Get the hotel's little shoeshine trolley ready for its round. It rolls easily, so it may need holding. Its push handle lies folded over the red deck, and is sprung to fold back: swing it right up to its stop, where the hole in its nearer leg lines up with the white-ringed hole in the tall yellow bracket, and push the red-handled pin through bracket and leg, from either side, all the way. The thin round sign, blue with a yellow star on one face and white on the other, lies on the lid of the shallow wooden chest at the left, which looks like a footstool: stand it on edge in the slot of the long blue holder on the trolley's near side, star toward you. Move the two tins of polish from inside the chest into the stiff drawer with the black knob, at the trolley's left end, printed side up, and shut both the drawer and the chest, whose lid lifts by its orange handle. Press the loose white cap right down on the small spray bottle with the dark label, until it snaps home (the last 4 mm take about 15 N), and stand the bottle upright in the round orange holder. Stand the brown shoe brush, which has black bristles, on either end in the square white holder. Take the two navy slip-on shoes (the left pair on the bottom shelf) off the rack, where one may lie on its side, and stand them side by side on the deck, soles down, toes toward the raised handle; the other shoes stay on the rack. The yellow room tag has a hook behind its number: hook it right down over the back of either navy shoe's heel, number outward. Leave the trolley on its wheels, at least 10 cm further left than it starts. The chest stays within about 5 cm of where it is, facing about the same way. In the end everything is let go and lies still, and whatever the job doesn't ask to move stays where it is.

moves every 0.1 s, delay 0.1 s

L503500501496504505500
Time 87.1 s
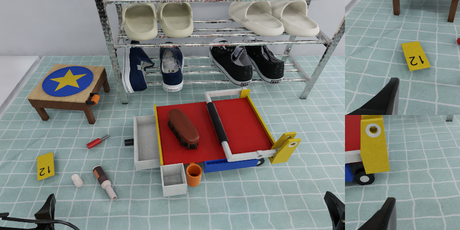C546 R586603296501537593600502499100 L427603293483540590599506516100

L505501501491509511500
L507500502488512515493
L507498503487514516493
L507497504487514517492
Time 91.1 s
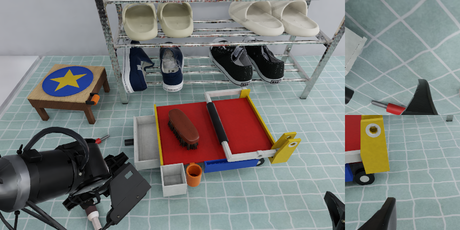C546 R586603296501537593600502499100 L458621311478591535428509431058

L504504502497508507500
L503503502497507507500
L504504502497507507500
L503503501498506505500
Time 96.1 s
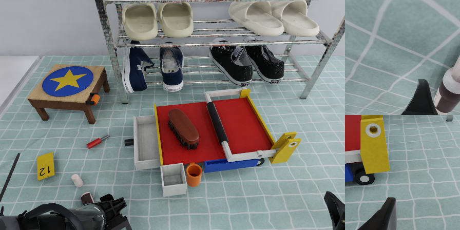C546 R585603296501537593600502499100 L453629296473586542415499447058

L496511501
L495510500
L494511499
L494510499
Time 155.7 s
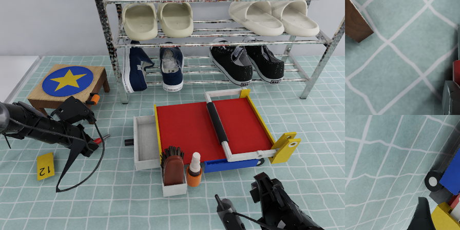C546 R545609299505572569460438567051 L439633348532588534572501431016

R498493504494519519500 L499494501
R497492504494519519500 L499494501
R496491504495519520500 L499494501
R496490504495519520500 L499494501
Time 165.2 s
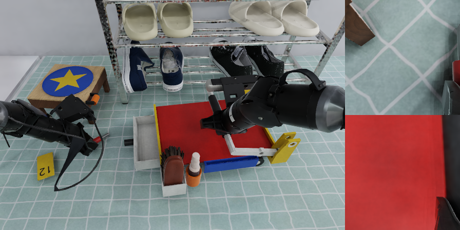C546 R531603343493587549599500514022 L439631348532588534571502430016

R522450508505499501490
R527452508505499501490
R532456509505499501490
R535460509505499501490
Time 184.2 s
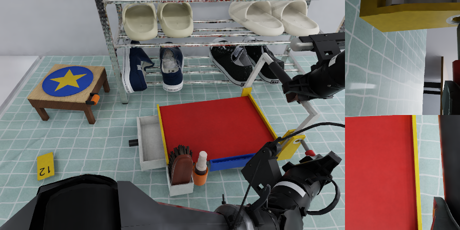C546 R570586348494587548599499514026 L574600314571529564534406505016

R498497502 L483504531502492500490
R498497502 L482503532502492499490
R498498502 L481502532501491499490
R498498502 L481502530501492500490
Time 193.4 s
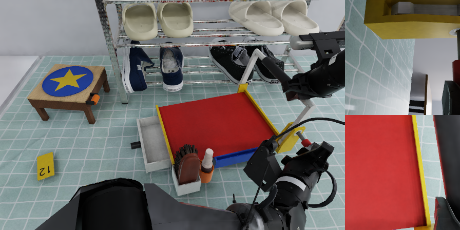C546 R569585349493587550599500515023 L575600321566519572521403506016

L490499519502495497490
L489500522502494498490
L487500524502494499490
L484500526501493498490
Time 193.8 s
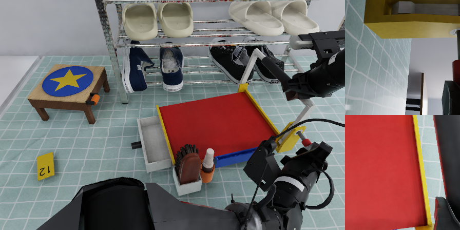C546 R569585349493587549599500515023 L576601322567518572521402504016

L482499528501492498490
L479498530501492498490
L479498531501492498490
L478497532501491498490
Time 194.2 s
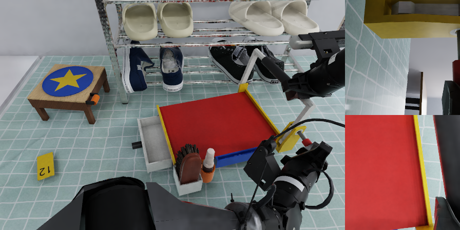C546 R569585349493587549599500515023 L576601322568517571520402504016

L478497532501491498490
L478497531501491499490
L478497531501491499490
L478497532501491499490
L480498529501492499490
L482498526501493499490
L484499525501493499490
L486499522500494499490
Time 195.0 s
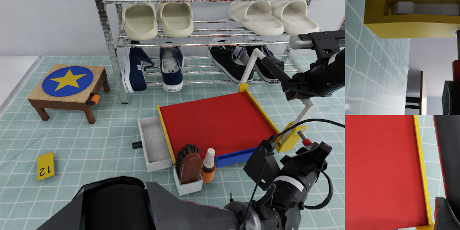C546 R569585349493587549599500515023 L576601322568517571520402504016

L486499523500494499490
R500501499500501500514 L488499521500494499490
L489500519500495499490
L489500519500495499490
R500500502501498499491 L489500519500495499490
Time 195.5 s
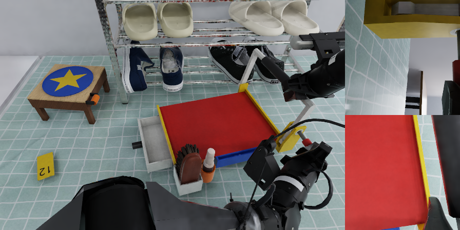C546 R569586348493587548599502512035 L576601322568517571520402504016

R500499502502497498490 L489500519500495499490
R500499502502497498494 L489500519500495499490
R499499502502498499500 L489499519500495499490
R499499502502498499500 L489500519500495499490
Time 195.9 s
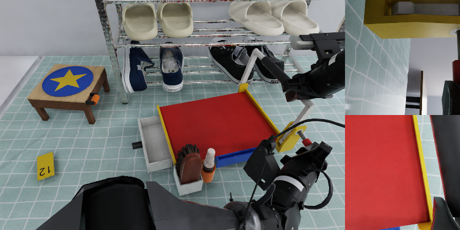C546 R569586348493587548599501512026 L576601322568517571520402504016

R500499502502498499500 L489500518500495499490
R500499502502498499500 L489499518500495499490
R499499502502498499500 L489499517500494499490
R499499502502498499500 L489500517500494499490
R500499502502498499500 L489500517500495499490
R499499502502498499500 L489499517500495499490
R500499502502498499500 L489499517500495499490
R500499502502498499500 L489500517500494499490
R499499502502498499500 L489500517500494499490
R500499502502498499500 L489499517500495499490
R499499502502498499500 L489499517500495499490
R499499502502498499500 L493499514500494498490
R500499502502498499500 L496499511500494498490
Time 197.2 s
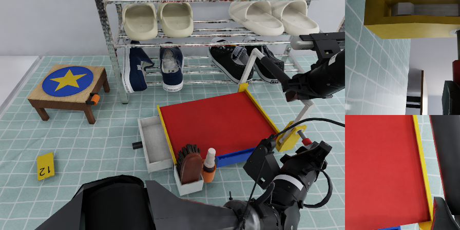C546 R569586348493587548599501512026 L576601322569517571521402504016

R499499502502498499500 L499499509500494498490
R499499502502498499500 L501499506500494498490
R501499505502497499500 L500499504501494498490
R502500508502497499500 L499500504501495498490
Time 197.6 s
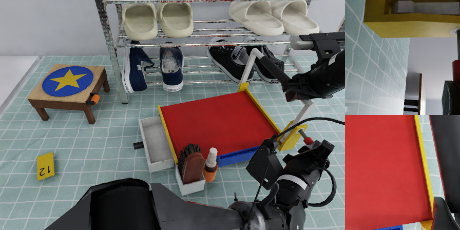C546 R569586348493587548599501513026 L578601323566516573519402505016

R503500511502496499500 L498500503501496499490
R504500514502497499500 L497500503500497499490
R505500516502497499500 L497500503
R505499516502497499500 L496500503
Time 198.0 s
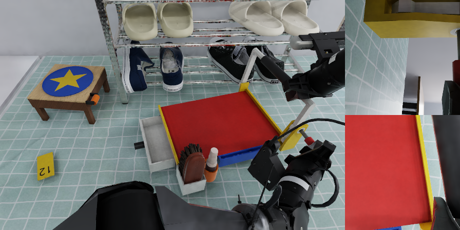C546 R570586350492588547599501515026 L578601323566516574518402505016

R505499516503497499500 L496500503
R504499516503497499500 L497500502
R503498513503498500500 L497500502
R503498514503498500500 L497500502
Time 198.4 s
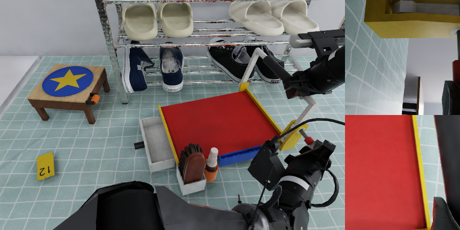C546 R571587352492588547598500517026 L578601323566516574518402505016

R504498515503498500500 L497500502
R503498513503498500500 L497500502
R502498511503498500500 L497500501
R502498510502498499500 L497499501
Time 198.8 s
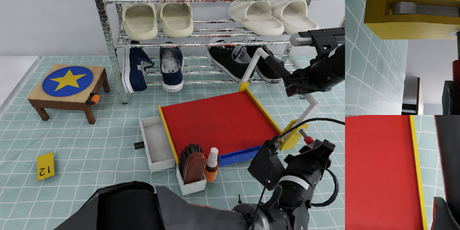C546 R572587354491588547598500518026 L578601324565516574518402505016

R502498509502498499500 L498500501
R502499508 L498500501
R502499507 L498499501
R501499507 L498499501
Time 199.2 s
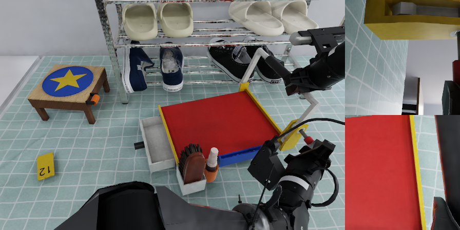C546 R572586355491588547598500519026 L578601324565515574518402505016

R501499507 L498500501
R501499507 L498499501
R501499507 L498499501
R501499507 L498500501
R501498506 L498499501
R500498505 L498499501
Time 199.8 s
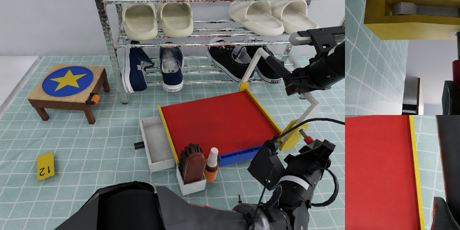C546 R573587356491588547598500520026 L578601324565515574518402505016

R500498504 L498499501
R500498503 L498499500
R500498503 L498500501
R500498503 L498500501
R500498503 L498500500
R500498503 L498500501
R500498503 L498500501
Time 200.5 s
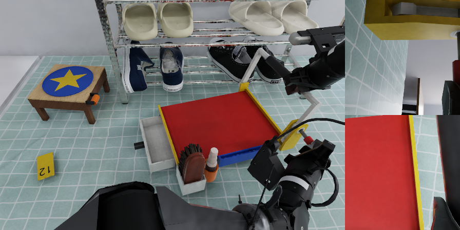C546 R573587356491588547598499520026 L578601324565515574518402505016

R500499502 L498499500
L498500500
L498500501
R501499501501500500474 L499500500
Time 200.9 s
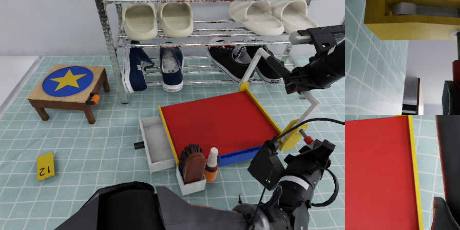C546 R573586356491587548598499520024 L578601324565515574518402505016

R503499501501500500474 L499501499500498500490
R503500501501501500477
R503499501501501500477
R503500500500502500477 L497500500
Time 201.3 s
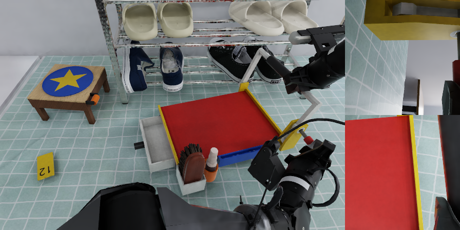C546 R572586356490587548598499521023 L578601324564515575518402505016

R503500499 L495500501
R503500498 L495501502
R504500496 L493501503
R504501495500503500490 L493502505
R504501494500503500490 L492502506
R504501493499504500490 L492502507499500500490
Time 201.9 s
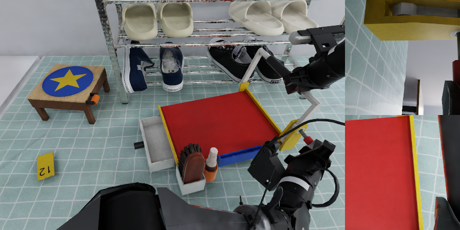C546 R572586356490587549598499521023 L578601324564515575518402505016

R504502493499504500490 L492502509
R504502492499504500490 L491501510
R505502491498504500490 L492500509
R505502491498504500490 L491499507
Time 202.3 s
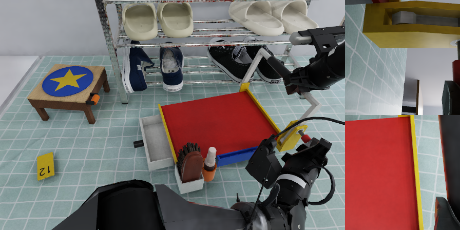C546 R572586356490587549598500519023 L576601325564515575518402504016

R505502491498504500490 L491499507499501500490
R506503490498504499490 L490499507
R506503490498504499490 L489499508
R506503490498504499490 L490500508
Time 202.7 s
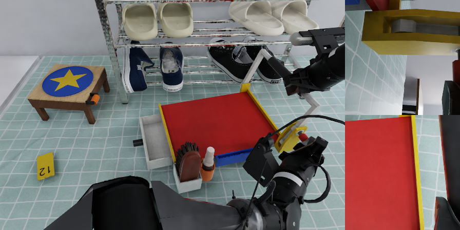C546 R572586355491587549598501518023 L575601326565515574518402504016

R507503490498503498490 L490500509
R507504490498503498490 L490501510
R507504489497503498490 L490501510499500499490
R508504490497503498490 L492500509
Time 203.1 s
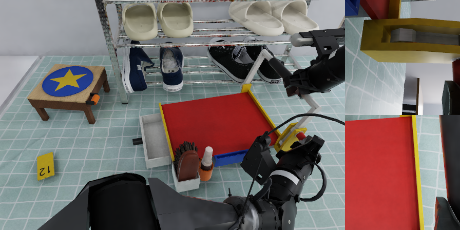C546 R572586354491587549599501516023 L574601326566515574517402504016

R508504491497503498490 L492500508
R507504491497503499490 L492500508
R507504491497503499490 L492500508
R507503492498503499490 L494500505
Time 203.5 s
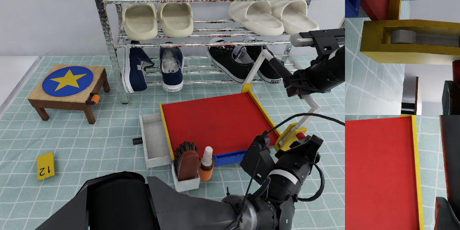C546 R572586354492587549599501516023 L574601326567515573517402504016

R507502493498502499490 L496500503499500501490
R506502494498502499490 L497501501
R506501495499502499490 L499501499499501501490
R506500496 L501501496499502501490
R506500496 L502501494
R506500496500502499514 L501502495
R506500496 L501502495
R506500496 L501501495
R503501496499501499491 L501501495
R502501496499501499490 L501502495
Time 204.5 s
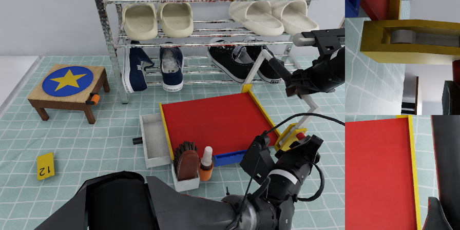C546 R573586354492586550599500515031 L574601326567515573517402504016

R502500496499501499494 L501501495
R504500496 L501501495
R504500496 L501501495
R504500496 L501502495
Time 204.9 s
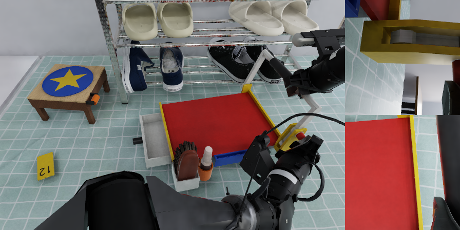C546 R572586354492586550599501514026 L574601326567515573517402504016

R504500496 L501502495
R504500497 L501501496
R503501497 L501501496
R503501497 L501501496
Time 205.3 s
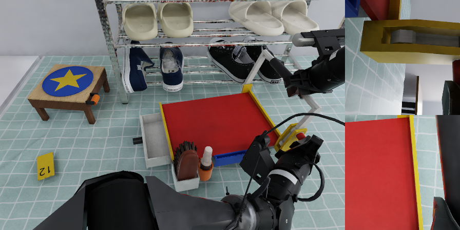C546 R572586353493586550599501514026 L574601326567515573517402505016

R503500498 L501502496
R503501498 L501502496
R503501498 L501501497
R503501498 L501501496
R503500498 L501501497
R503500498 L501502497
R503501498 L501502497
R503501498 L501502497
R503500498 L501501497
R503501498 L501501497
R503501498 L501501497
R503500499 L501502497500501501521
R503500499 L501501497500501501521
R503501499 L502501497500501500515
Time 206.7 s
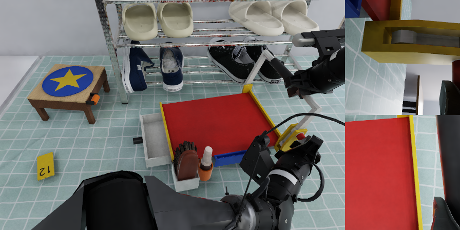C546 R573586353493587550599500514026 L574601326567516573518402505033

R502501499 L503498497
R501500498 L504497497
L504497497
L504497496
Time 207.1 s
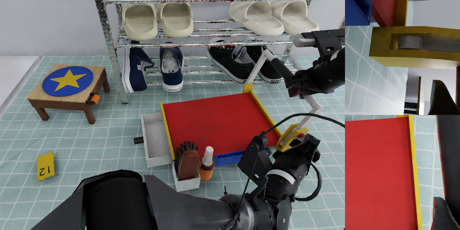C546 R573586353494587550599499514026 L573602326566516573518402506035

L504497496
L504497496
R498501499500500501507 L504497497
R495501501500499501507 L504497496
R492500507501498501505 L494493487
R490500512502498501500 L484489476
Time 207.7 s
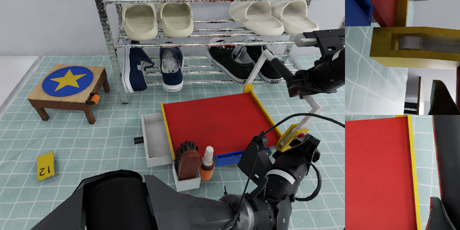C546 R574586353494587550599499513032 L572602326566517573518402506035

R490500512502498501500 L487488478
R489499516503497501500 L489479476501503499500
R488499520504496501500 L488472475501504499500
R488498521505496501500 L487471475501504499500
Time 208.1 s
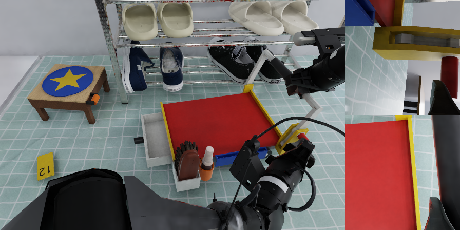C546 R573586355494586550599499514033 L566596320567517572518402506035

R486497524506495502500 L495465482502509498514
R485497527506495502500 L501461489503514497514
R487497522505496502500 L505471493502513498507
R488498518505497502500 L503473499502514501515
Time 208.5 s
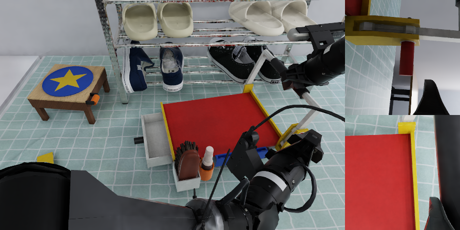C546 R572585361492584554598498517033 L564583317575512565514401502052

R489499515504497503500 L501474504503516503514
R489499513503497503492 L495474507504517507521
R490499510503498502492 L487475511505515510515
R491500508502499502495 L479481514506510513521
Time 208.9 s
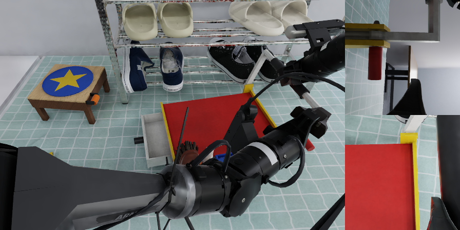C546 R571585363491583555598498519026 L561576320583515554519402497075

R491500508502499502500 L474485518506506515515
R491499507502499502500 L479490515505504512507
R491499507502498502500 L477492516504501512510
R491499507502498502500 L474491519505498512509
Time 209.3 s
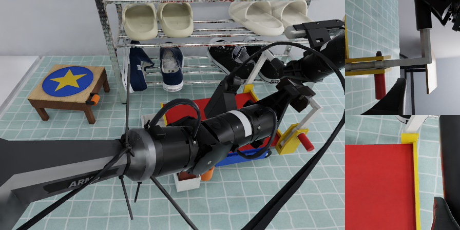C546 R571585363491583555598498519026 L552573327582524551533406492094

R491499508502499502500 L471489522506497512505
R492500508 L468487524506495512500
R492500507 L467487525506493511500
R491499507502499502500 L466487525507493511500
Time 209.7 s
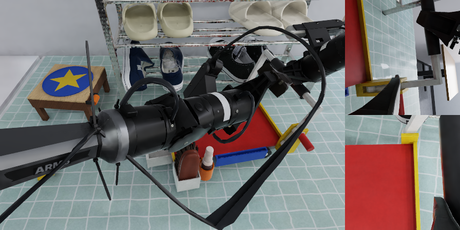C546 R571585363491583555598498519026 L541571334576532557546412489099

R491499507502499502500 L477489518505495508500
R491499507502499502500 L476488517506494508500
R491500507502499502500 L472487520507493509500
R491500507502499502500 L467485522508492509500
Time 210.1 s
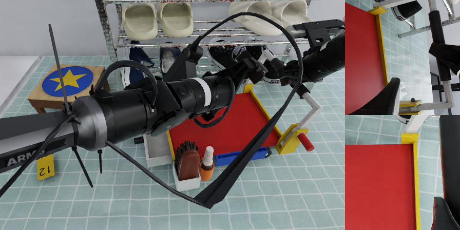C546 R571585363491583555598498519026 L531569340568536564554416490099

R492499506 L475486517506493507500
R493499506 L475486517506492506500
R493499506 L471485519506491507500
R493499505 L466483523507489508500
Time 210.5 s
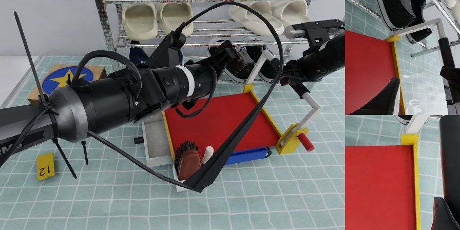C546 R571585364491583555598498519026 L521567346560538571561422490099

R493499505 L474485518506492506500
R493499505 L474488519505492507500
R493499505 L471490522505492508500
R493499505 L466491526505491510500
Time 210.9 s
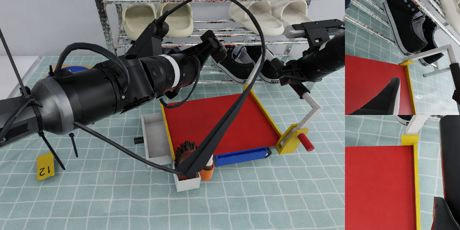C546 R571585364491583555598498519026 L512564352550539578568427493099

R493499505 L474492520504493508500
R494500504 L474493519503494508500
R496500503 L470496521502494509500
R497500501 L466497524502493511500
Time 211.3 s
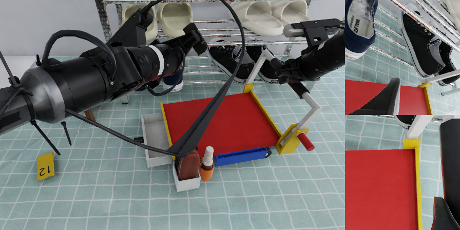C546 R570585365490582556598499519026 L502563359540540582575434495099

R497500500 L474498519501494509500
R497500500 L474500517500495510500
R497500499 L470503518499495511500
R498501499 L465504520498494512500
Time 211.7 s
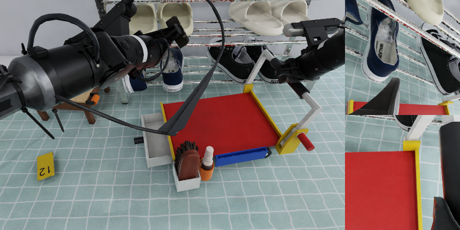C546 R570585365490582556598499519026 L491563365531543585581442500099

R497501499 L473503516498495510500
R498501499 L473504515498496510500
R498501499 L469504515497496511500
R498501499 L464504516496497512500
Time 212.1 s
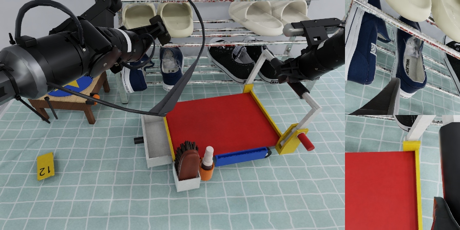C546 R570585365490582556598499519026 L480564370521547586587451506099

R498501499 L472504512497497509500
R498501499 L472504511496498510500
R498501499 L469505511496499511500
R498501499 L463505512495500513500
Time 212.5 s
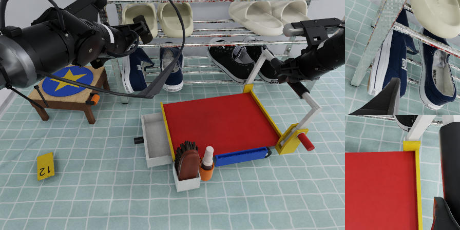C546 R570585365490582556598499519026 L469565373513553584592461511099

R498501499 L460506511493500512500
L459506509493501512500
L465506507493502511500
L465505506493504511500
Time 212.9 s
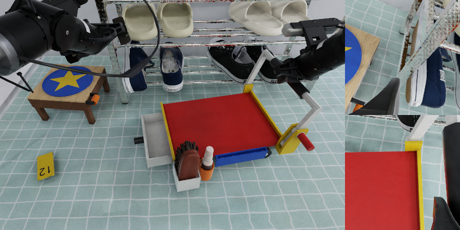C546 R569585365489582556598499519026 L454567376505559580596474513099

L463504505493505511500
L470503504494505509500
L470502502494507508500
L467502502494509508500
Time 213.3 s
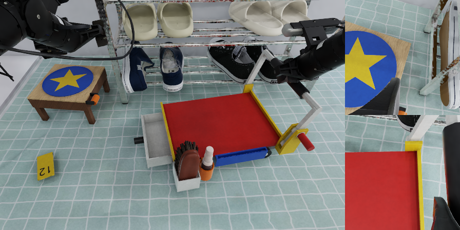C546 R569585365489582556598499519026 L442568376502565576598485510099

L477501502495509507500
L475499501496510507500
L472497500497512507500
L472502508498513507500
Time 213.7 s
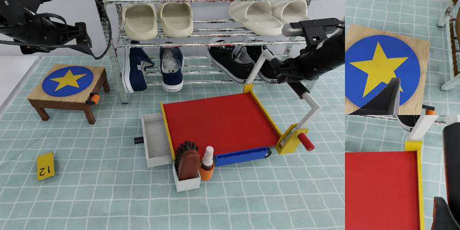C546 R569585365489582556598499519026 L431567376504569573600493501099

L473507517499513506500
L483517527499509504500
L490524532498506503500
L493527534498503501500
